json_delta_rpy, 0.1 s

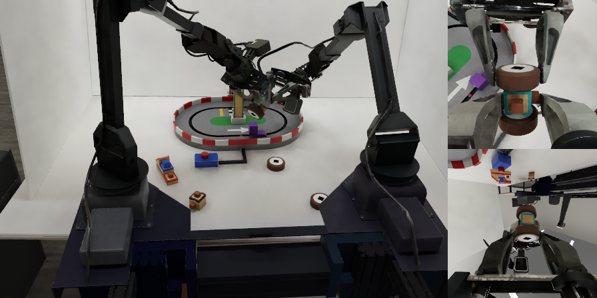R 336 -81 203, -64 77 -5, -77 -64 0, 50. L 308 -55 189, 25 -53 -81, -81 -58 13, 42. Camera -723 124 713, 84 -6 -55, -7 -100 0

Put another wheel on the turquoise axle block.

{"right": {"position": {"x": -1.6, "y": 1.5, "z": -1.5}, "rotation": {"roll": 0.2, "pitch": 0.1, "yaw": 0.0}, "grip": 0.14}, "left": {"grip": 0.00}}
